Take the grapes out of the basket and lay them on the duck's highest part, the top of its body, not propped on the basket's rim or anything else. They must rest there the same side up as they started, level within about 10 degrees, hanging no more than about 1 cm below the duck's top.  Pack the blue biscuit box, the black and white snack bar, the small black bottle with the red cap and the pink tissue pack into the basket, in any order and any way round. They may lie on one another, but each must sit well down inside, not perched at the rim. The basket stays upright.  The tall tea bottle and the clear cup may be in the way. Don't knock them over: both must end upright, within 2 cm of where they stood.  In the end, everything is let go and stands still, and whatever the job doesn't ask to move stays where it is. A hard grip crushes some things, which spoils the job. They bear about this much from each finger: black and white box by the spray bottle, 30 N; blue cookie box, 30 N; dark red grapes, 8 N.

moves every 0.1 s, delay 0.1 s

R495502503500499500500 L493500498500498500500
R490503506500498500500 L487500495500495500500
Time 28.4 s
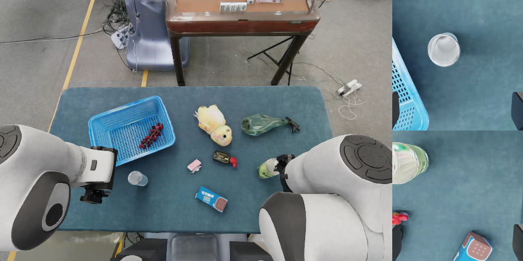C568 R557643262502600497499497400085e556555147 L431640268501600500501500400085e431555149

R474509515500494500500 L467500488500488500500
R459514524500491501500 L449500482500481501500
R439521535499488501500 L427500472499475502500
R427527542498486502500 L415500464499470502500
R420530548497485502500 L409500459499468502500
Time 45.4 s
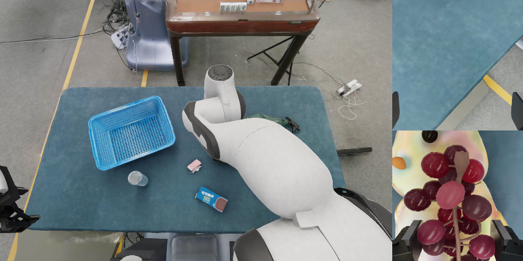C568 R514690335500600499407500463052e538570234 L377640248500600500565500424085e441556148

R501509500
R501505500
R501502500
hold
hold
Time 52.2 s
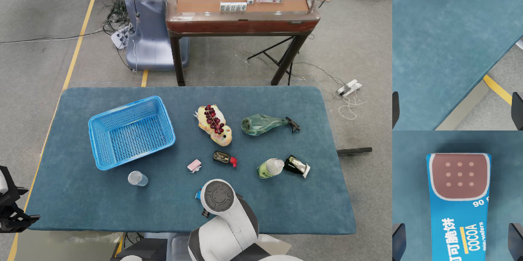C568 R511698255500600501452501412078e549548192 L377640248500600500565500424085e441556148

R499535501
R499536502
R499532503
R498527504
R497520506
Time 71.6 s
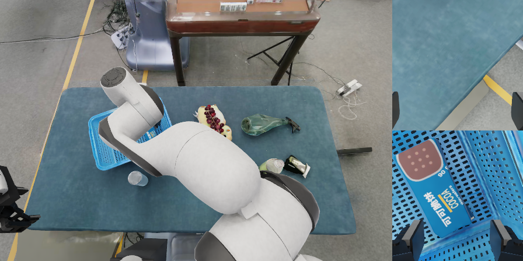C568 R448677324500600501600500492051e525580238 L377640248500600500565500424085e441556148

R592499424499530500500
R591506425500531501500
R588510426501532501500
R578527433501535502500
R568543440501537502500
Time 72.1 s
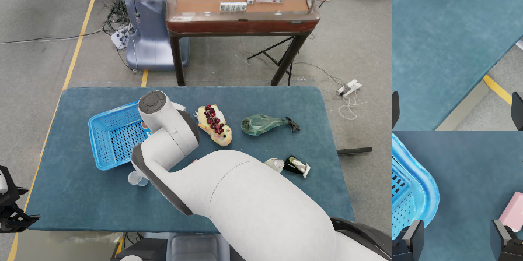C568 R476679304502600499590498456051e537561222 L377640248500600500565500424085e441556148

R549553455501533502500
R533558468501529503500
R519546480501521503500
R510535490501515502500
R506521495501509501500
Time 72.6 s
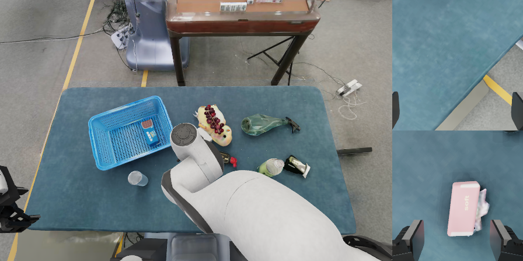C568 R490697291501600499570499428051e540558218 L377640248500600500565500424085e441556148

R505510498501506501500
R505504499501504500500
R506500500502503500500
R506500500502503500500
R506500499
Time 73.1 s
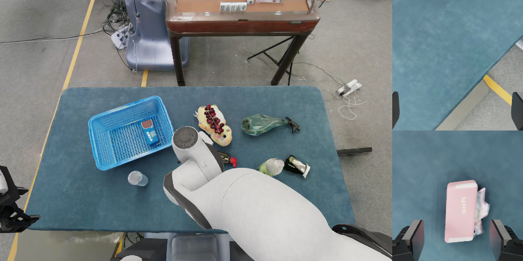C568 R490701291501600499566499425051e539560221 L377640248500600500565500424085e441556148

R506500499
R507500500
R507500500
R507500500
R507500500
R507500500
R506500498
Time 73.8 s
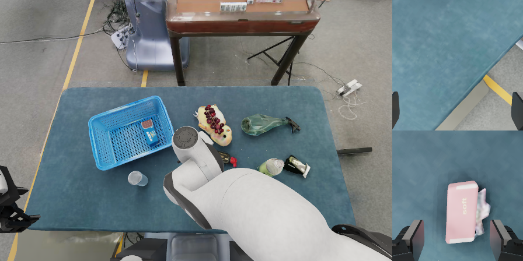C568 R491701291501600499565499424051e538560221 L377640248500600500565500424085e441556148

R505500496
R503500495
R502499495
R502499495
R502499495
R503499495
R503499496
R503499496
R503499496
R502504495
R501509495500502501500
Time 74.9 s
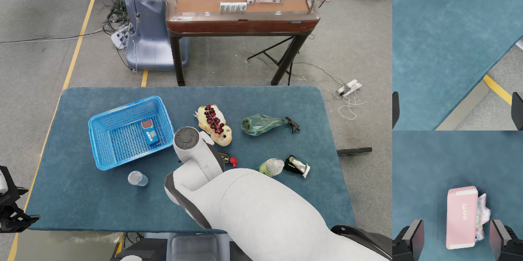C568 R491702292501600500565500424051e538560221 L377640248500600500565500424085e441556148

R501518495500503500500
R500526496499504500500
R500529497
R500528499
R500523500
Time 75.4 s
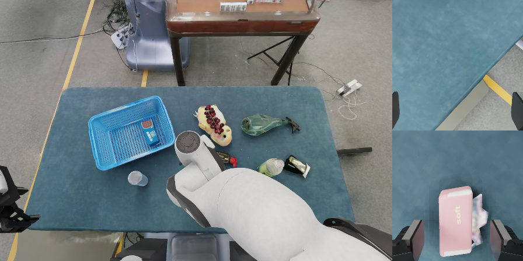C568 R492707290500600500562500422051e537562223 L377640248500600500565500424085e441556148

R499518502
R498511503
R498506504
R498503505
R498502505
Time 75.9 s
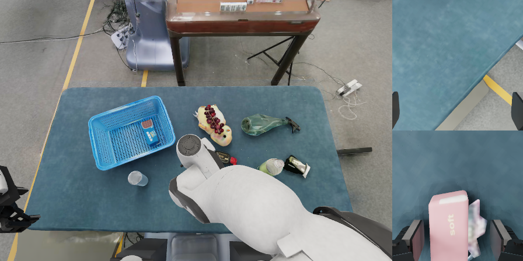C568 R492712289500600499562499421051e535564226 L377640248500600500565500424085e441556148

R498502505
R498502504
R498503504
R499503502
R499503501
R499503501
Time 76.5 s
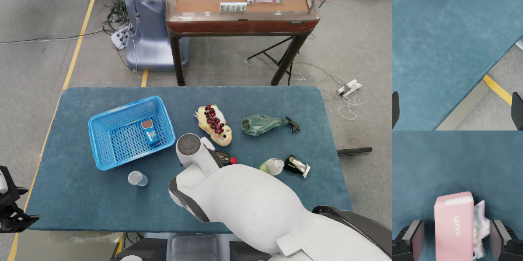C568 R492712290500600500562500421051e535564226 L377640248500600500565500424085e441556148

R499502501
R499502501
R499502501
R499502501
R499502501
R500502501
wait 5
R500500500500500500465
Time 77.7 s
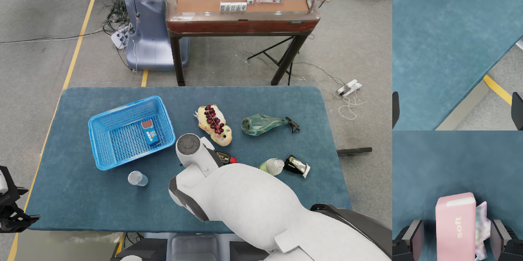C568 R491713290500600500562499421051e535565227 L377640248500600500565500424085e441556148

R500500500500500500465
R500500500500500500467
R500500500500500500482
hold
hold
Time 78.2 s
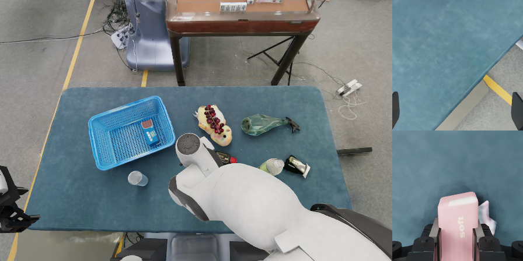C568 R491712290500600500562500421021e535564226 L377640248500600500565500424085e441556148

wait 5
R501492499
R501485499
R501465499
R501446499
R500440499
R499442497
R499458494
R499475492
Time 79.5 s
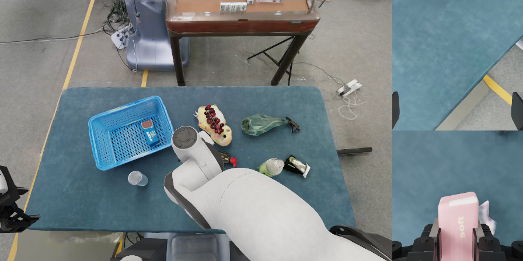C568 R491698293503600501562499421021e538560220 L377640248500600500565500424085e441556148

R500488491499499503490
R501494490498499503490
R501495490498499503490
R500494491499499503490
R499493492499499503490
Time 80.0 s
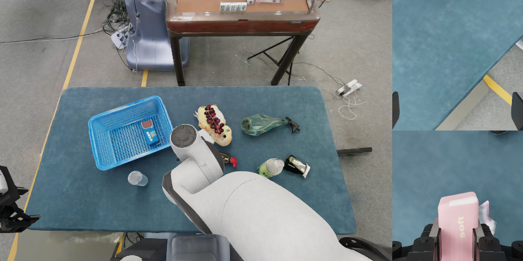C568 R492697292503600501561499421021e539558218 L377640248500600500565500424085e441556148

R499493492499499503490
R499493492499499503490
R499493492499499503490
R499493492499499503490
R500492493499499503490
R501492495
R502493497
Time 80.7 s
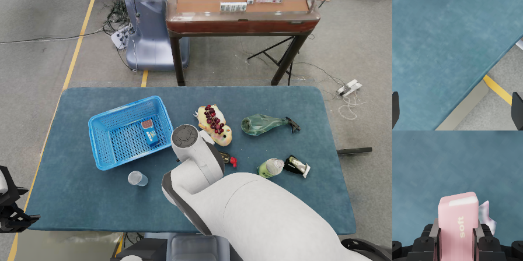C568 R491696291501600499562499421021e539558217 L377640248500600500565500424085e441556148

R501495498
R501497499
R500498499
hold
hold
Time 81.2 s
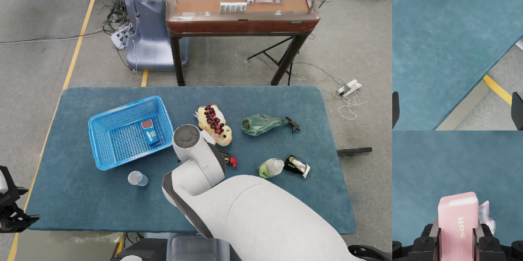C568 R491695290500600500562500422021e540557216 L377640248500600500565500424085e441556148

hold
R499493501
R498486501
R483474507500488500490
R468464512500478500490
R444461522500469500490
R426463531500465500490
R414470538499460499490
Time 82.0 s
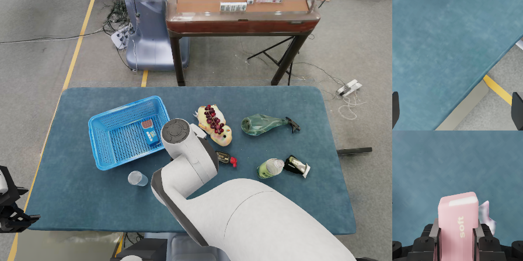C568 R482685292499600501578501437021e539556214 L377640248500600500565500424085e441556148

R408480543499457499490
R406491548499454498490
R407498552500453497490
R410508553500451497490
R412515552500450497490
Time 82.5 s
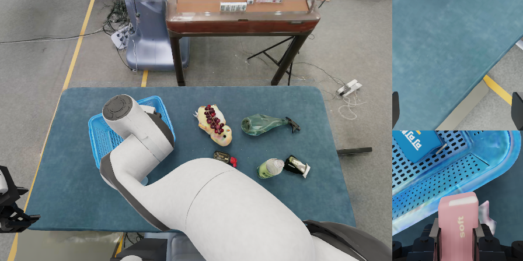C568 R450671301498600500600502491021e531564223 L377640248500600500565500424085e441556148

R421542550501461498490
R430565548503472500490
R450586541504486501490
R468597534504493501490
R484586527504498500490
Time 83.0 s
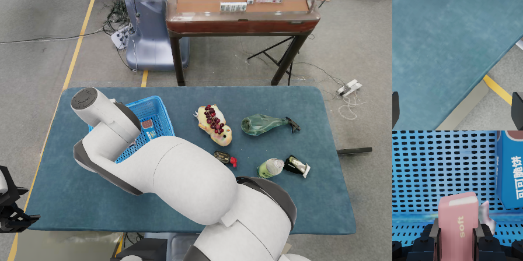C568 R424684311495600499594505534021e517586238 L377640248500600500565500424085e441556148

R494570523504500499490
R498548519505500498490
R498533517505500497490
R498525515505500497490
R498523515505500497490
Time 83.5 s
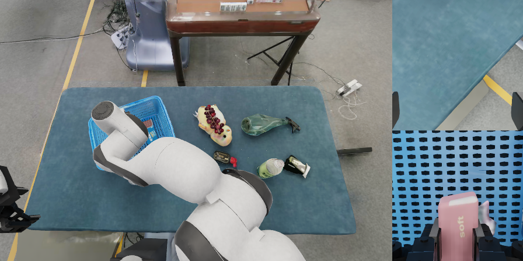C568 R422704313493600498594507535021e513599243 L377640248500600500565500424085e441556148

R498521515505500497490
R499519515505500497490
R505519510503500495519
R511520506502500492519
R511519506502500492519
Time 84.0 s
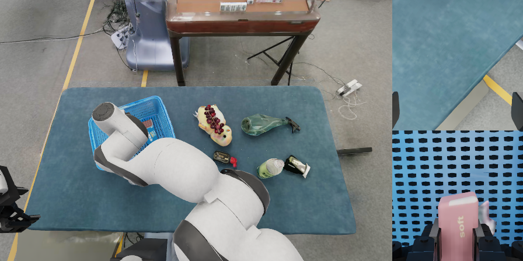C568 R422706313494600498594506535026e512601244 L377640248500600500565500424085e441556148

R509518507502500493508
R505516509503500495500
R504515510503500495500
R504515511504500495500
R504515511504500495500
R504515511504500496500
R504514511504500496500
R504514511504500496500
R504514511504500496500
R504514511504500496500
R504514511504500496500
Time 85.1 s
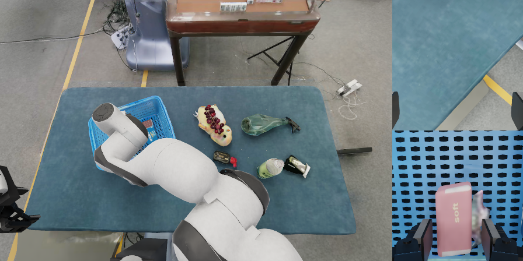C568 R423707312497600497593504535039e511601244 L377640248500600500565500424085e441556148

R502513510503501497500
R499510507502501498500
R498506504
R498502503
R499500502
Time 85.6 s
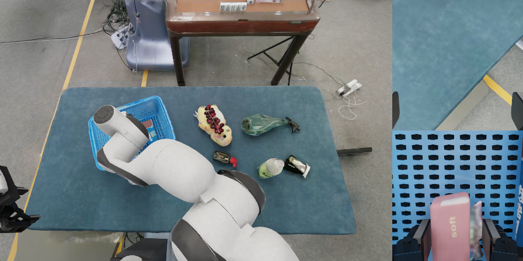C568 R424711314499600499593501537039e510604244 L377640248500600500565500424085e441556148

R500499502
hold
hold
hold
hold
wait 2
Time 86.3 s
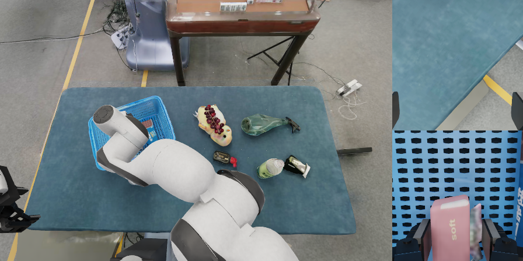C568 R424711315500600500593500536039e510604244 L377640248500600500565500424085e441556148

hold
hold
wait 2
R500493500
R500486500
R503466500500498500500
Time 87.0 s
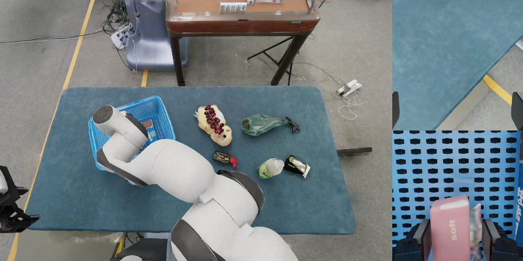C568 R424711315500600500594500535039e510603244 L377640248500600500565500424085e441556148

R507447499500496500500
R526429496500494501540
R543418493500491501540
R569429489499490501540
R590444484498490501532
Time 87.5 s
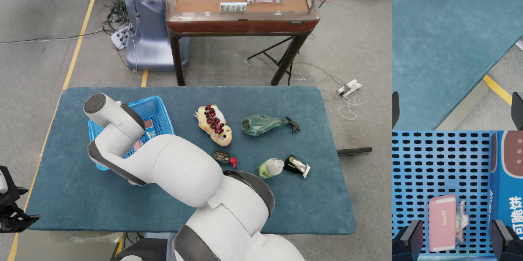C568 R427693319500600504593499538059e515594242 L377640248500600500565500424085e441556148

R604463478497491501521
R607476474497491502509
R606483472497491503500
R603484470498491503500
R600482470499492503500
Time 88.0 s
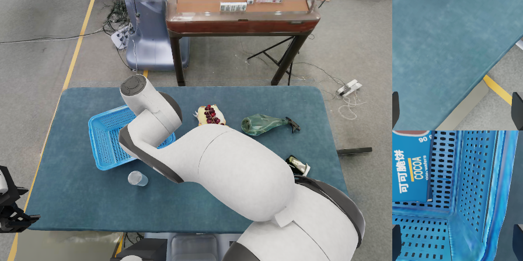C568 R462679322500600503589499546085e534572235 L377640248500600500565500424085e441556148

R598481469500492503500
R597480468500492503500
R596480467501492503500
R596481466501492502500
R595482465502492502500
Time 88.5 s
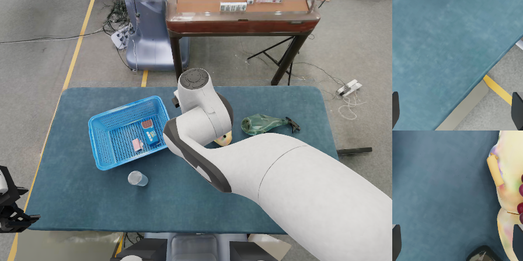C568 R499672320498600502585501553085e548559222 L377640248500600500565500424085e441556148

R594483463502493502500
R594483462502493502500
R594484461502493502500
R592484460502493502500
R590484457502493502500
